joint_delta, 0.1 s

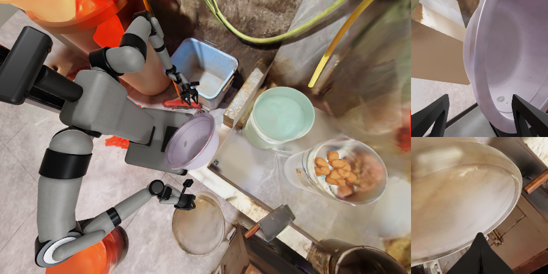R joints -37 78 -82 -123 -36 55 -21, 347 -359 296, 52 -36 -77, 86 22 47, 0. L joints -5 82 -76 -92 85 -43 -56, 212 244 236, 54 -81 -24, -52 -54 66, 61. Camera 465 -149 1063, -16 21 -97, 98 17 -12

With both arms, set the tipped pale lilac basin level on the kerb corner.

R514535444496368487517500 L500499499499499501500502
